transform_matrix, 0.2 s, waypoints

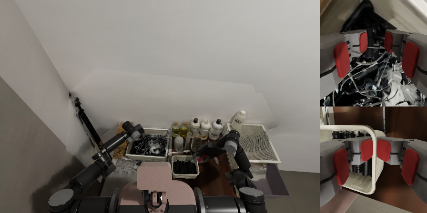R 375 -274 85, 5 37 -93, -2 -93 -37, 8. L 624 178 28, 36 -7 -93, 43 -87 23, 38. Camera -126 -27 1223, 69 2 -73, 0 -100 -2
right matrix: 0.998 -0.022 0.052 0.375 -0.040 -0.929 0.369 -0.274 0.040 -0.370 -0.928 0.085; gripper: 0.008
left matrix: 0.832 0.426 0.357 0.624 0.480 -0.874 -0.075 0.178 0.280 0.233 -0.931 0.028; gripper: 0.038

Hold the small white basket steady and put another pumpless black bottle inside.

right matrix: 0.999 -0.020 0.047 0.375 -0.036 -0.927 0.372 -0.273 0.036 -0.373 -0.927 0.086; gripper: 0.007
left matrix: 0.837 0.425 0.346 0.623 0.477 -0.876 -0.077 0.178 0.270 0.229 -0.935 0.027
